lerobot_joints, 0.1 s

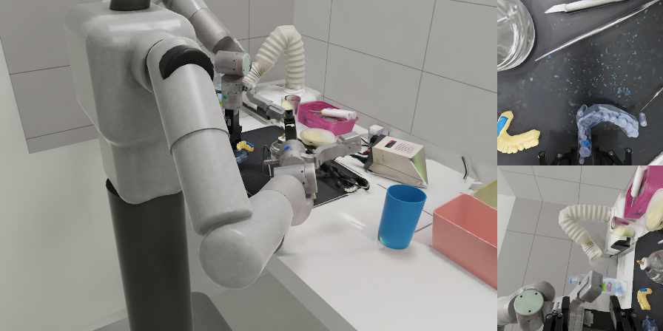R joints -13 52 -26 -119 114 14 17, 352 -55 193, 56 83 4, 17 -6 -98, 45. L joints -108 38 132 -116 -126 52 28, 302 151 46, -1 0 -100, -78 -62 1, 15. Camera -266 -888 638, 45 75 -48, 86 -51 0
{"right_j1.pos": -12.7, "right_j2.pos": 51.6, "right_j3.pos": -26.2, "right_j4.pos": -119.1, "right_j5.pos": 114.2, "right_j6.pos": 14.1, "right_j7.pos": 16.5, "right_grip.pos": 64, "left_j1.pos": -108.5, "left_j2.pos": 37.7, "left_j3.pos": 131.7, "left_j4.pos": -115.9, "left_j5.pos": -126.4, "left_j6.pos": 51.6, "left_j7.pos": 28.1, "left_grip.pos": 21}

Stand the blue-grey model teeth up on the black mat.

{"right_j1.pos": -12.7, "right_j2.pos": 51.6, "right_j3.pos": -26.2, "right_j4.pos": -119.1, "right_j5.pos": 114.2, "right_j6.pos": 14.1, "right_j7.pos": 16.5, "right_grip.pos": 66, "left_j1.pos": -107.6, "left_j2.pos": 36.4, "left_j3.pos": 131.4, "left_j4.pos": -114.5, "left_j5.pos": -126.7, "left_j6.pos": 51.4, "left_j7.pos": 27.9, "left_grip.pos": 0}
